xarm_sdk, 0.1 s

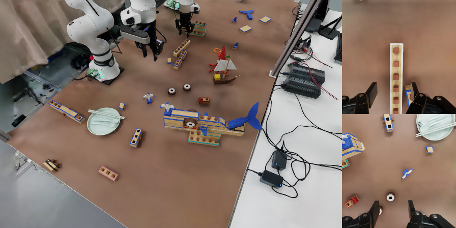R 412 -593 351, 0 0 -100, -100 -1 0, 51. L 316 -26 114, 0 0 -100, 100 -6 0, 59. Camera 838 -1160 901, -28 50 -82, 88 48 -1
right.set_servo_cartesian([412.1, -592.6, 350.9, -179.9, -0.2, -89.4])
right.set_gripper_position(493)
left.set_servo_cartesian([315.7, -26.2, 113.9, -180.0, 0.1, 86.4])
left.set_gripper_position(569)

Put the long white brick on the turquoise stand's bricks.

right.set_servo_cartesian([412.0, -592.7, 350.9, -179.9, -0.2, -89.4])
left.set_servo_cartesian([316.4, -13.2, 115.7, -180.0, -0.1, 85.2])
